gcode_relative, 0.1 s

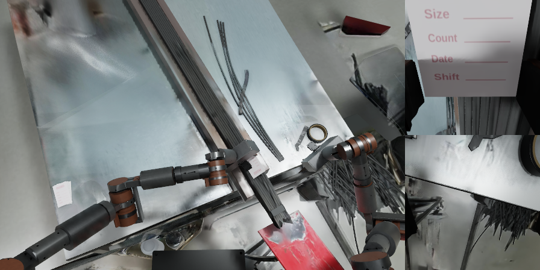R 458 -459 123, 27 -2 -96, 60 -78 19, 72. L 447 -198 146, 25 -47 -85, -39 75 -53, 56. Camera 72 -30 1315, 37 0 -93, -2 -100 -1

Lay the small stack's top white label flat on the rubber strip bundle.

T2 G91 G1 X0.0 Y0.6 Z-0.6 A0.0 B0.0 C0.0 S55.2
